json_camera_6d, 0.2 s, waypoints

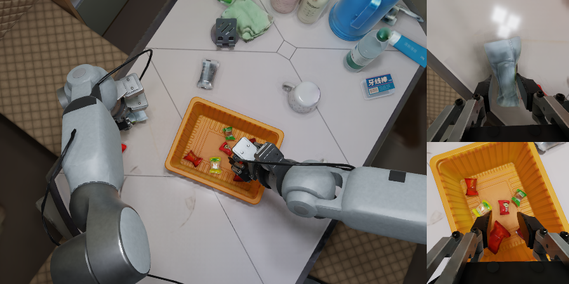R 56 28 1010, -36 -19 91, 67 -74 11, 39. L -232 -60 1078, -2 13 99, 40 91 -11, 33. Camera 1110, 2 -13 -99
{"right": {"position": [0.056, 0.028, 1.010], "rotation": [-0.653, -0.650, -0.389, 0.666, -0.737, 0.112], "gripper": 0.039}, "left": {"position": [-0.232, -0.060, 1.078], "rotation": [0.917, -0.392, 0.072, 0.398, 0.910, -0.113], "gripper": 0.033}}

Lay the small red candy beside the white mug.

{"right": {"position": [0.056, 0.028, 1.011], "rotation": [-0.653, -0.650, -0.389, 0.666, -0.737, 0.113], "gripper": 0.038}, "left": {"position": [-0.232, -0.060, 1.077], "rotation": [0.918, -0.389, 0.074, 0.395, 0.912, -0.114], "gripper": 0.027}}
